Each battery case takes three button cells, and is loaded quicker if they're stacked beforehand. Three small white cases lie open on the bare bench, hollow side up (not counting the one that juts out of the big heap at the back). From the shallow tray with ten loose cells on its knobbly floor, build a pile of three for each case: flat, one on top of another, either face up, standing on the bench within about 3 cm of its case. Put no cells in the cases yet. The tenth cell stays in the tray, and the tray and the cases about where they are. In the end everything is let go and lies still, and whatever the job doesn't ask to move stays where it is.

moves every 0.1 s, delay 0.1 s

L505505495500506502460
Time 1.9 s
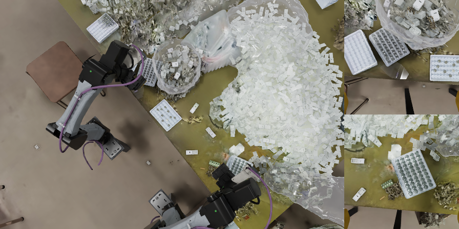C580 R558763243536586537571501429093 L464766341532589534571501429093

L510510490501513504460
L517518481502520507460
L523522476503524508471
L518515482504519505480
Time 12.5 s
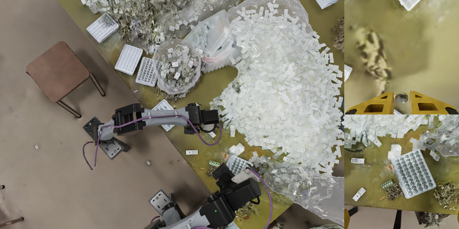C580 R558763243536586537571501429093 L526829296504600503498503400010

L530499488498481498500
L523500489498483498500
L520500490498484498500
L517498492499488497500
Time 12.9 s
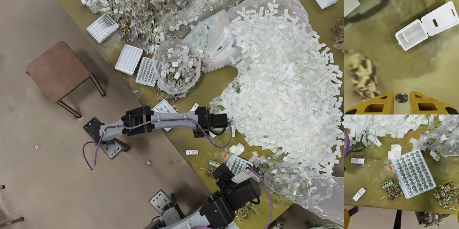C580 R558763243536586537571501429093 L533832294503600503515502401010

L514499493499493498500
L510499493499496498500
L510500494
L509501493500499499500
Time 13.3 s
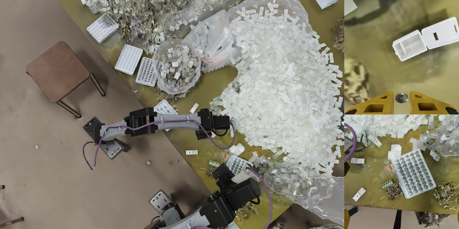C580 R558763243536586537571501429093 L534834293502600503522502402010

L509502493
L509504493
L509500495
L509497497500501497500
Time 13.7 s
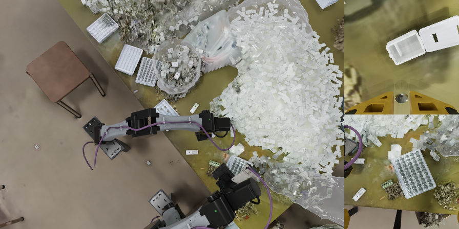C580 R558763243536586537571501429093 L534836292500600502522503403010

L510496497500501497500
L509496497500501497500
L510496497500501497500
L510495497500501497500
L509495498500501497500
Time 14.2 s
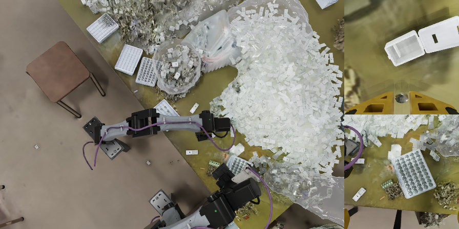C580 R558763243536586537571501429093 L535836292500600503522502403010

L506496498
L502498499
L502499499
L501499500
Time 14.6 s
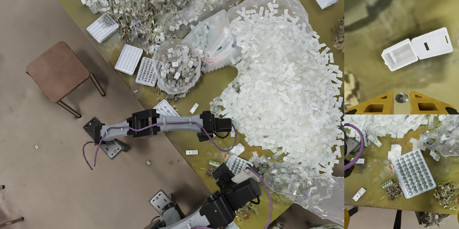C580 R558763243536586537571501429093 L536835291502600503522502402010

hold
hold
hold
L499504501
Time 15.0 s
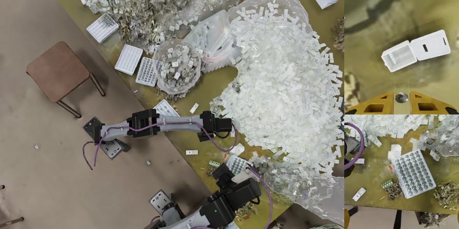C580 R558763243536586537571501429093 L536835291502600503522502402010

L498507503499500502500
L498510503
L497511502499500503500
L497509502
L498508502500500502500
